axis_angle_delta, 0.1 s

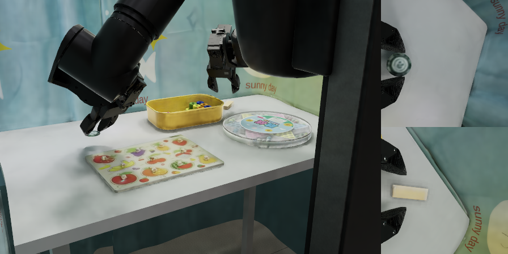R 536 -204 70, 44 -47 -77, -72 -69 0, 53. L 437 324 49, 65 20 -73, 29 -96 0, 39. Camera -656 650 465, 81 -48 -34, -51 -86 0

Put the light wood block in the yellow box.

right position: 0.1 -0.5 0.0; rotation: -0.06 -0.01 -1.00 1.9; gripper: 5.4
left position: 0.0 0.0 0.0; rotation: -0.18 -0.97 0.18 0.1; gripper: 2.7
